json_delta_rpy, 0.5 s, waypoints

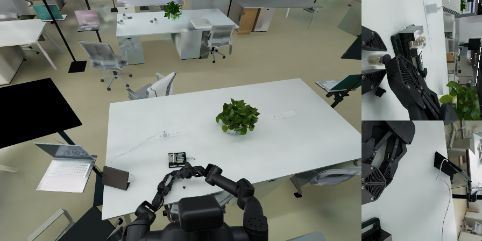R 474 105 52, 10 89 -45, 99 -11 0, 2. L 471 112 15, 88 -43 -21, -44 -90 0, 32. Camera -50 78 1301, 65 -3 -76, -3 -100 2

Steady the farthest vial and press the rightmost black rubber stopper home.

{"right": {"position": {"x": 0.9, "y": 4.8, "z": 2.2}, "rotation": {"roll": -13.3, "pitch": 1.3, "yaw": -0.1}, "grip": 0.31}, "left": {"position": {"x": -38.3, "y": 33.6, "z": 14.7}, "rotation": {"roll": 1.2, "pitch": 2.5, "yaw": 0.5}, "grip": 0.66}}
